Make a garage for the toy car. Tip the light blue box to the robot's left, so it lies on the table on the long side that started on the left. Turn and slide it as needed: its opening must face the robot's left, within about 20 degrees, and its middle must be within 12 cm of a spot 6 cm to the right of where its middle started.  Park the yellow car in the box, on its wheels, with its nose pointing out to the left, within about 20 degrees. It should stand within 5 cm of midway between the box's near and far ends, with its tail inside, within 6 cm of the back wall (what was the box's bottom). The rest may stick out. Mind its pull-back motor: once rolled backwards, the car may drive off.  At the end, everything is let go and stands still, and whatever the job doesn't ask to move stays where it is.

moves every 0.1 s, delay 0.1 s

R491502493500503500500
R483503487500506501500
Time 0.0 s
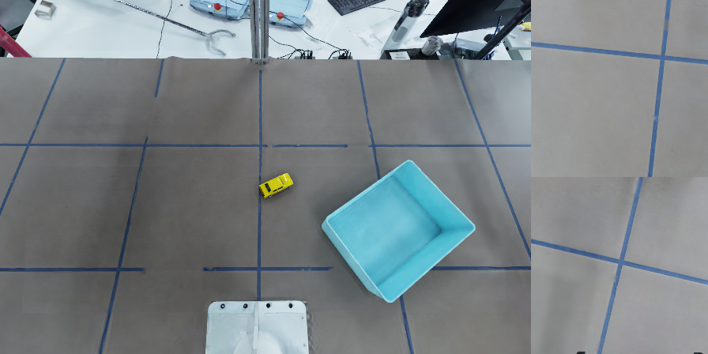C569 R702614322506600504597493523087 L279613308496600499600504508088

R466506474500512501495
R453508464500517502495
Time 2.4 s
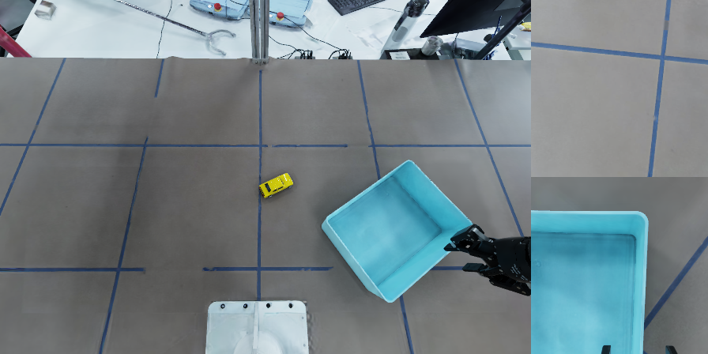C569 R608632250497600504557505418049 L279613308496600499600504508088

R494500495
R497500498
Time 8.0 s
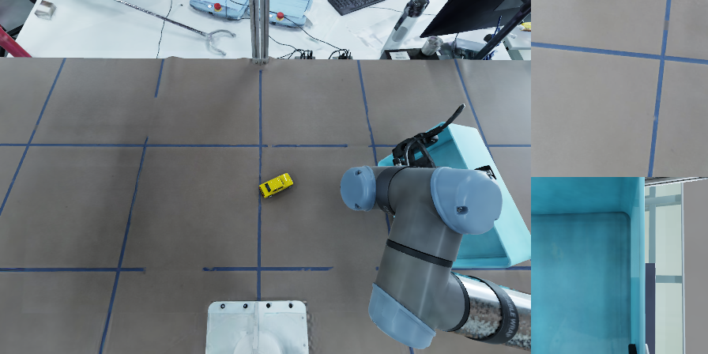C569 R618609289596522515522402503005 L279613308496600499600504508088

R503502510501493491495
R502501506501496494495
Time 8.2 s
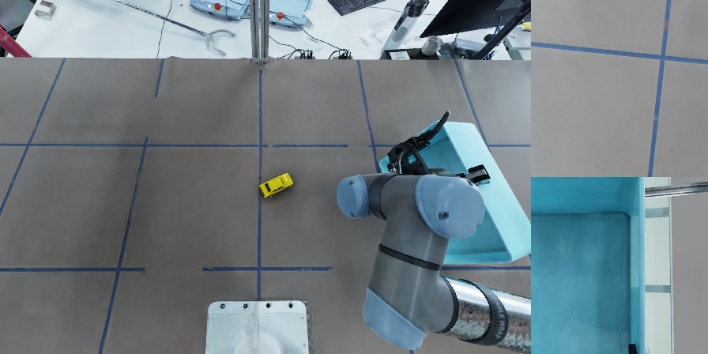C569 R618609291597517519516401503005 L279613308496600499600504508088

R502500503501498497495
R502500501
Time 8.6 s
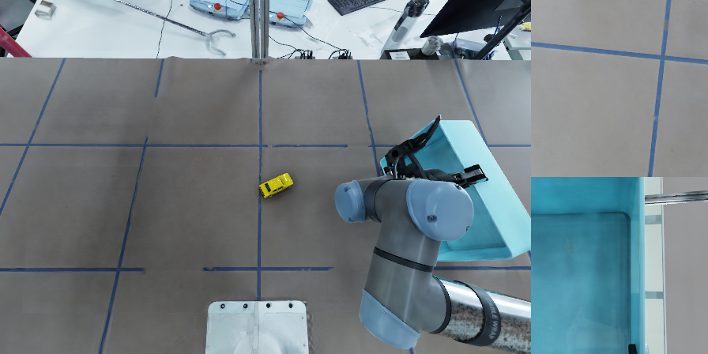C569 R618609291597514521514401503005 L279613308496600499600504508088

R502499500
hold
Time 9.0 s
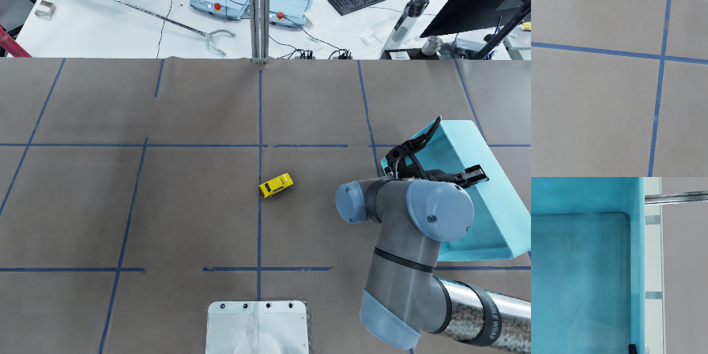C569 R619609291597514521514401503005 L279613308496600499600504508088

R500503500
R500504500
R499504500
R499504500
R499504500
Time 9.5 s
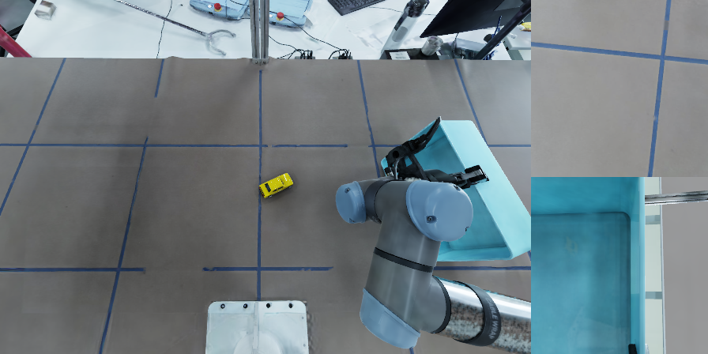C569 R619610291597514521514401503005 L279613308496600499600504508088

R499504500
R499504500
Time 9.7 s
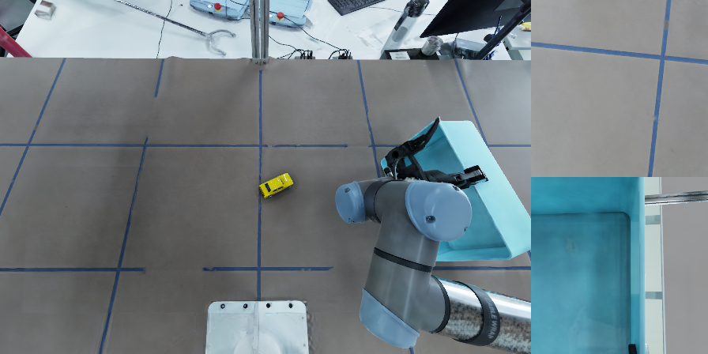C569 R619610291597514521513401503005 L279613308496600499600504508088

R499505500
R499505499
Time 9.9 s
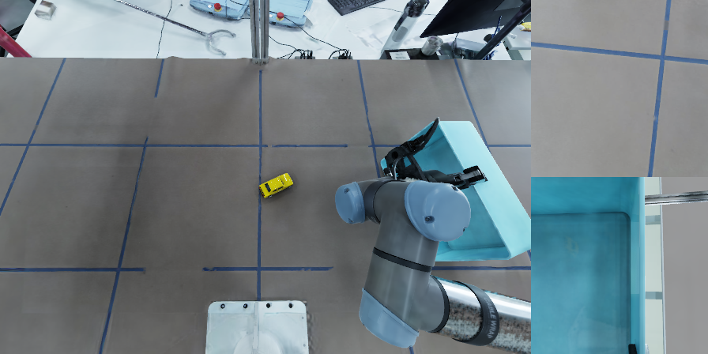C569 R619610291597514521513401503005 L279613308496600499600504508088

R500504499
R500504499
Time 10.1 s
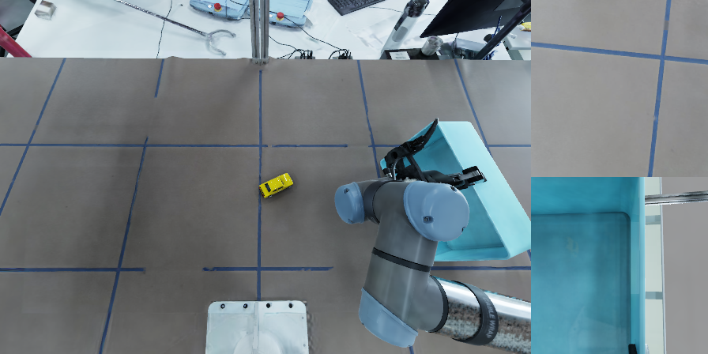C569 R619611291597514521513401503005 L279613308496600499600504508088

R500504500
R499505500
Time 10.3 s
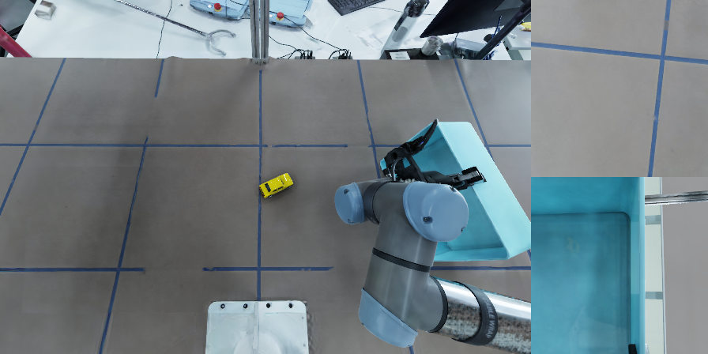C569 R619611291597514521513401503005 L279613308496600499600504508088

R499505500
R499505500
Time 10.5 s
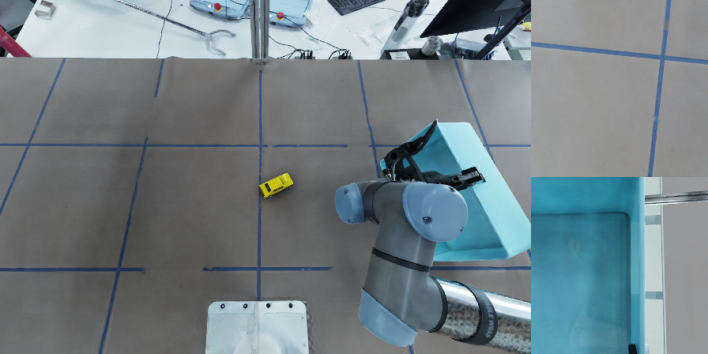C569 R619612291597514521513401503005 L279613308496600499600504508088

R499504500
R500500500
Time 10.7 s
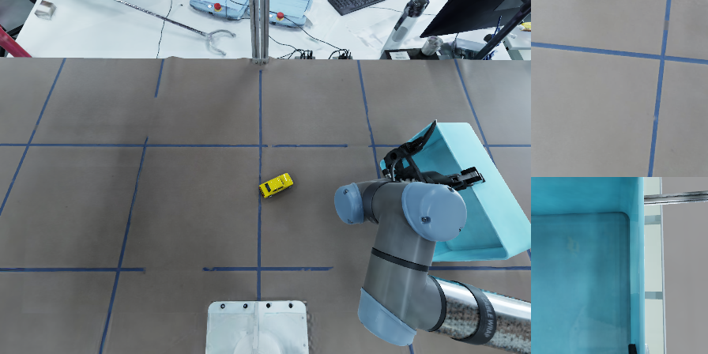C569 R619612291597513521513401503005 L279613308496600499600504508088

hold
R500499500
R500498500
R500498500
hold
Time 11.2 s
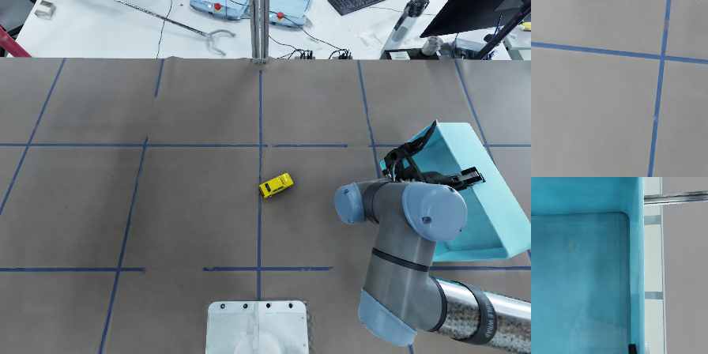C569 R619612291597514521513401503005 L279613308496600499600504508088

hold
hold
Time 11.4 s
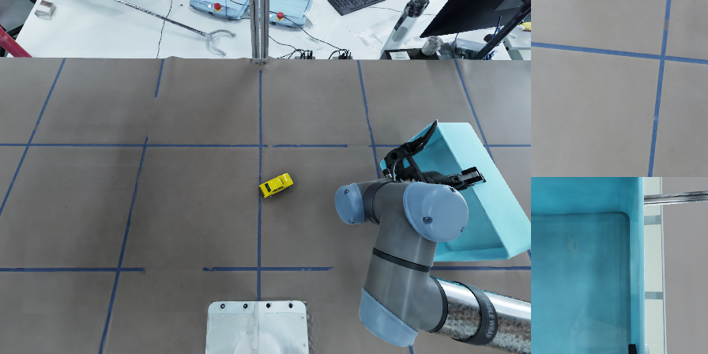C569 R619611291597514521514401503005 L279613308496600499600504508088

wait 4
R499500500500500499534
R498500500500500499534
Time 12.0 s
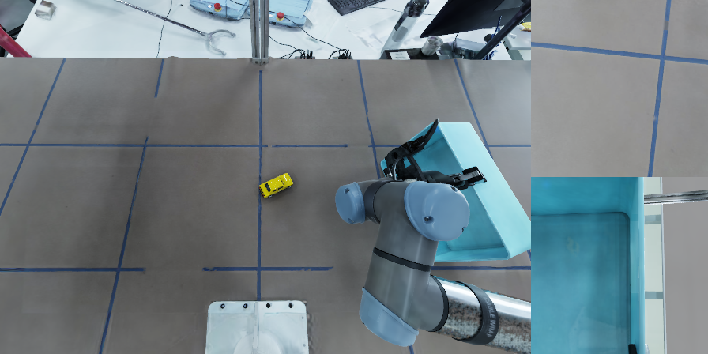C569 R619611291597514521514401503005 L279613308496600499600504508088

R498500500500500499534
R498500500500500499534
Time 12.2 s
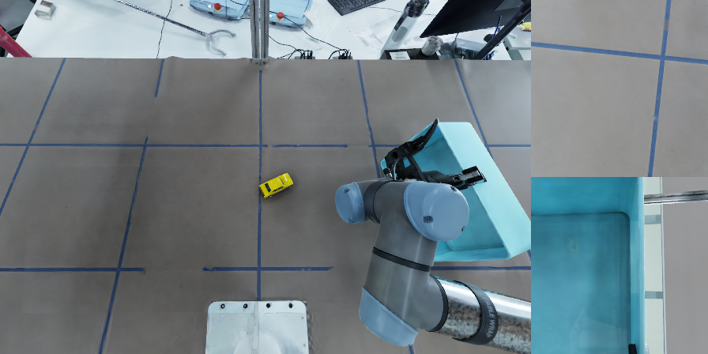C569 R619611291597513521513401503013 L279613308496600499600504508088

R489499498500500500526
R480498495500500500510
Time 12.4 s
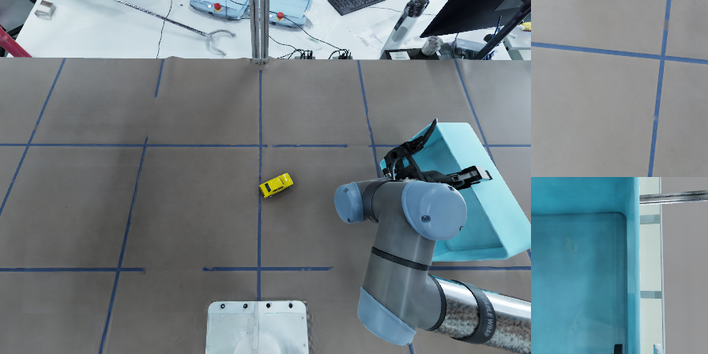C569 R618611291597513521513401503039 L279613308496600499600504508088

R464497492502504508500
R452496488503509515500
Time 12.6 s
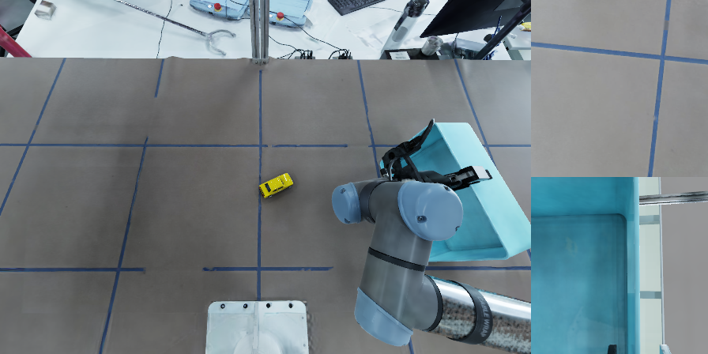C569 R616611291597513521513401502039 L279613308496600499600504508088

R445498489505513526506
R443500490506516534506
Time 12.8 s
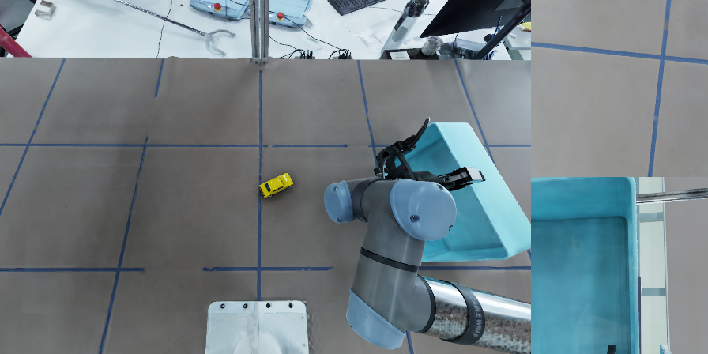C569 R610610289597520517520402500039 L279613308496600499600504508088

R440505495507519540513
R437510499507521542513
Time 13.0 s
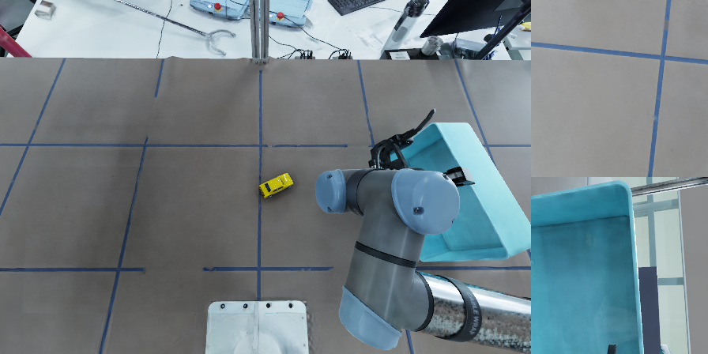C569 R603611288594533511534406496043 L279613308496600499600504508088

R433516504506523543515
R430521509505524544513
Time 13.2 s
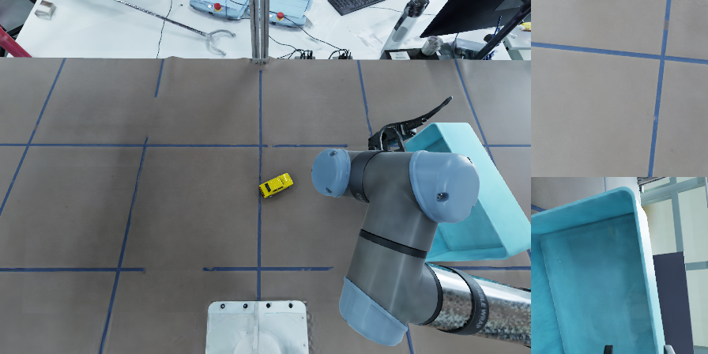C569 R596612288587549504549414489049 L279613308496600499600504508088

R427525513504526543516
R424529516504527543513
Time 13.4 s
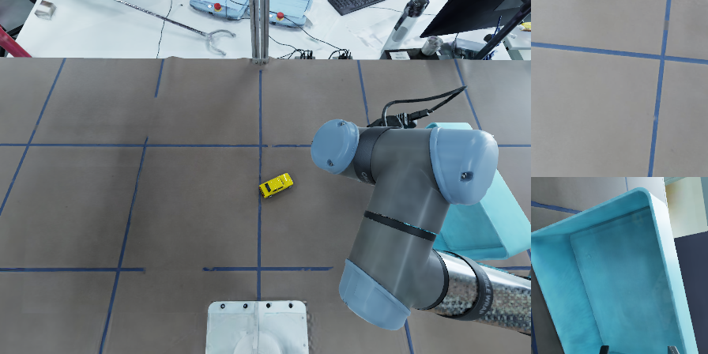C569 R587615289577564497562424482055 L279613308496600499600504508088

R421531518503528542517
R418533520503530541515
